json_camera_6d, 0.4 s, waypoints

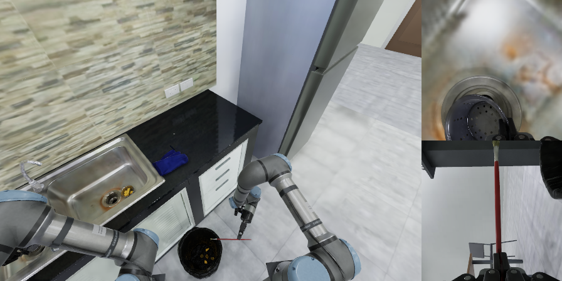R 178 607 1144, -46 66 -59, 4 68 73, 5. L -923 560 912, 6 66 75, -9 75 -65, 6. Camera 872, -3 -68 -73
{"right": {"position": [0.178, 0.607, 1.144], "rotation": [-0.888, -0.312, 0.338, 0.038, 0.683, 0.730], "gripper": 0.005}, "left": {"position": [-0.923, 0.560, 0.912], "rotation": [0.995, 0.027, -0.100, -0.086, 0.753, -0.653], "gripper": 0.006}}

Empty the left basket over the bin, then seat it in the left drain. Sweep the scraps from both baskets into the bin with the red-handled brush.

{"right": {"position": [0.178, 0.607, 1.144], "rotation": [-0.888, -0.312, 0.338, 0.038, 0.683, 0.730], "gripper": 0.000}, "left": {"position": [-0.922, 0.574, 0.928], "rotation": [0.994, 0.027, -0.102, -0.087, 0.753, -0.653], "gripper": 0.000}}
